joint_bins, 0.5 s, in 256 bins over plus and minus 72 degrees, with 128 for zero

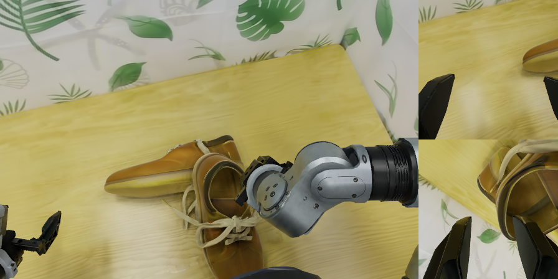R joints -123 -61 84 -24 -24 -49 73, 267 -64 206, 52 -2 -86, -55 76 -35, 34. L joints -7 68 42 -19 -50 69 -35, 287 291 182, 76 -28 -59, -34 -94 0, 81. Camera 110 43 731, 40 -9 -91, -23 -97 0

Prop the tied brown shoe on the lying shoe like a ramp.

147 121 94 149 65 72 64 111 128 128 128 128 128 128 128 254
